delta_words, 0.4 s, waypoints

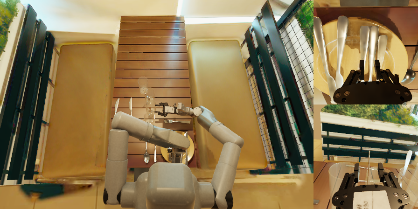R 17 1048 409, -99 -15 5, 7 -17 98, 35. L 126 1168 154, -1 100 -2, -100 -1 -1, 20. Camera 1231, 1 92 39, 100 -1 0

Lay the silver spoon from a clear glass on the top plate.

R right 0 tipaway 0 open 1 L right 3 up 46 away 1 tipaway 0
